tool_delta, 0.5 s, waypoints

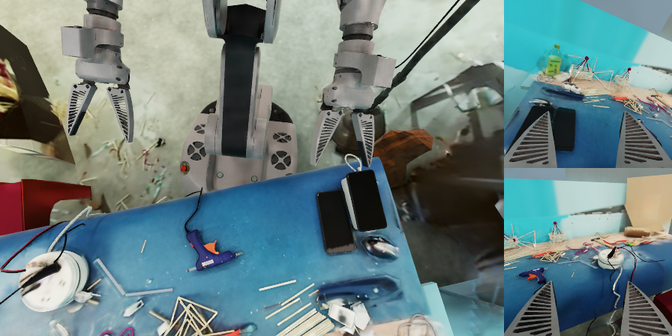R -336 585 199, -12 38 -92, -99 2 13, 119. L 191 576 135, -8 37 -93, -95 -30 -4, 119. Base. Camera 765, 0 98 21, 100 0 0

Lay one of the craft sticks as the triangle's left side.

R500500500 L500500500 B525498488
